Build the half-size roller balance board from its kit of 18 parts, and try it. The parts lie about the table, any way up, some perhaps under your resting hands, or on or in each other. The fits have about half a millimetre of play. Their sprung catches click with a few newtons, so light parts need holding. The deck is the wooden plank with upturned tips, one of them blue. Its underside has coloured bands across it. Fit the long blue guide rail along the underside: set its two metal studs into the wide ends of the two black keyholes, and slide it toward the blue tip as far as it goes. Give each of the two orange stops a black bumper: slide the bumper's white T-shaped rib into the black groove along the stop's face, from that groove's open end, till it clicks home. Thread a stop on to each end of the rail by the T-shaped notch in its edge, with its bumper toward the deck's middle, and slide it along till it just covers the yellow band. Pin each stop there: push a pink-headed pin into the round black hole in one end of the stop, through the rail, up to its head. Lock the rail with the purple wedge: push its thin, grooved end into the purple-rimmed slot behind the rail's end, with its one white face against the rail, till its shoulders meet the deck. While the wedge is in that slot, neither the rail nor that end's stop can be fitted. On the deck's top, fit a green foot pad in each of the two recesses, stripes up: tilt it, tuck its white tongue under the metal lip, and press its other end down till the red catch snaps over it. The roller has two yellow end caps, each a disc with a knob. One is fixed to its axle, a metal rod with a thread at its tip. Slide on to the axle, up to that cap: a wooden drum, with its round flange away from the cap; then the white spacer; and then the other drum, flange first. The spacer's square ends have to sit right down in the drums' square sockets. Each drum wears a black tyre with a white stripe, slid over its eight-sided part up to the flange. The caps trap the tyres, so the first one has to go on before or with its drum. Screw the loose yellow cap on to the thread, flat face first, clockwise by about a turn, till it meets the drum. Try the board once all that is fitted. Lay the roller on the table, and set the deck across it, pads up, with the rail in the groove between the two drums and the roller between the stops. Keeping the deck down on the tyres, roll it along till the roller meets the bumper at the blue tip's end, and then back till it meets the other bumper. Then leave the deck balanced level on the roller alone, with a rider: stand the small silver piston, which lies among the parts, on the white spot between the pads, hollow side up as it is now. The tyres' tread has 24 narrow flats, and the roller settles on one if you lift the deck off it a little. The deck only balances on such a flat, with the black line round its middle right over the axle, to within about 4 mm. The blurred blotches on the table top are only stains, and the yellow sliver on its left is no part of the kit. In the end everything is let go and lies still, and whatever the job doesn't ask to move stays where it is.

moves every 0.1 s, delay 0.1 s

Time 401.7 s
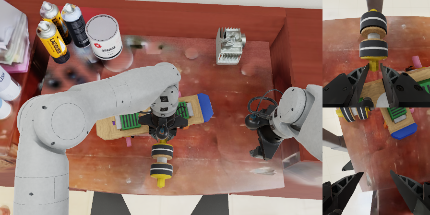C567 R569707313483599501522503597076e581589253 L505733319499595469400501505032e454626300

L499489504500500500540
L499486505500500500529
L500485506500500500511
L500485507
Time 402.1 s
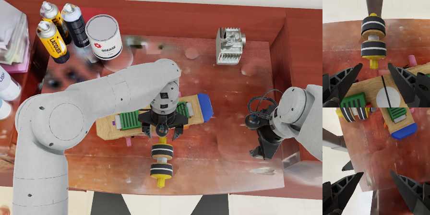C567 R569707313483599501522503597076e581589253 L505729320499595468400501506074e454625299

L500491505
L500497502
hold
hold
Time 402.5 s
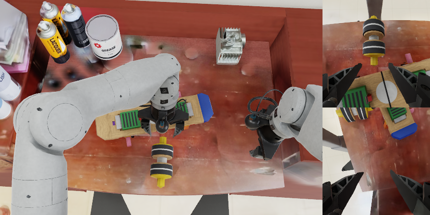C567 R569707313483599501522503597076e581589253 L505726321499595468400501506076e453623299

L500499500500497500500e499498499
L502498499499491499500e496495498
L503497498499483497500e492491496
L502495500499475496500e487486494
L500492504498469496500e484482492
